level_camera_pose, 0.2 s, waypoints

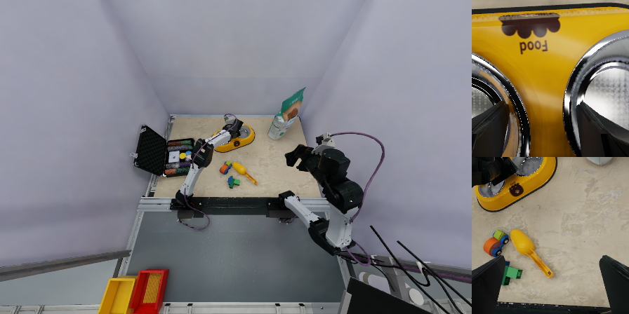R 268 559 309, -15 42 89, 95 31 1, 85. L -24 917 706, -13 67 73, 95 -13 28, 58. Camera 959, 0 88 48, 100 0 0
R567640327485542589595531501085 L494729426487567573595487528058

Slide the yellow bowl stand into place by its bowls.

L501731419506569572600492499053
